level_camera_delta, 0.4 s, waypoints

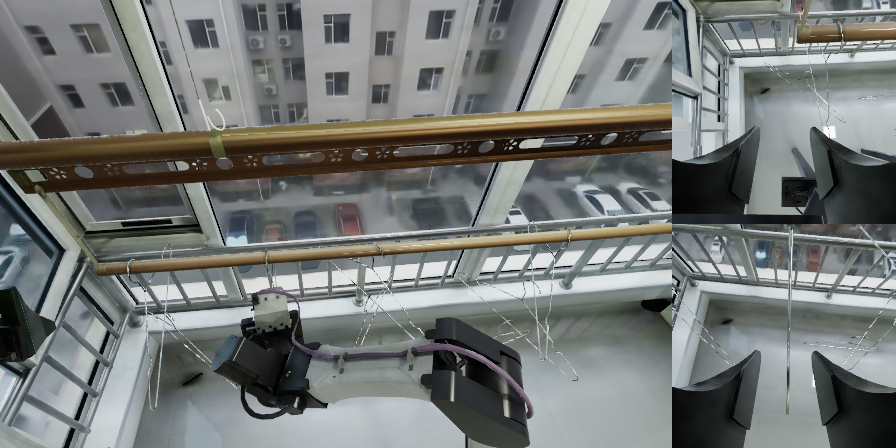R -127 679 350, -18 43 88, 98 0 20, 53. L -470 490 268, -3 54 84, 100 -1 4, 53. Camera 810, -1 71 70, 100 1 0

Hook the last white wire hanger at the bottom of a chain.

R502500501501501500501 L499502501500500499501
